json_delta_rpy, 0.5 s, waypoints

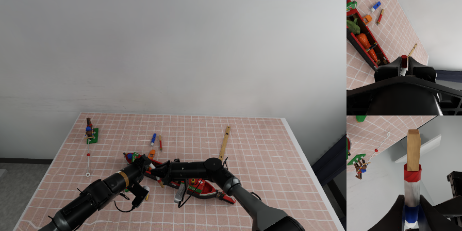R 295 46 247, 13 93 -33, -84 28 46, 11. L 311 74 275, 74 -42 -52, 27 -52 81, 11. Camera -43 -37 890, 70 2 -71, 3 -100 0

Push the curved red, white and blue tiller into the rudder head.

{"right": {"position": {"x": 0.4, "y": -0.1, "z": -0.1}, "grip": 0.00}, "left": {"position": {"x": -21.9, "y": 15.4, "z": 13.5}, "rotation": {"roll": -0.8, "pitch": 0.6, "yaw": 1.3}, "grip": 0.24}}
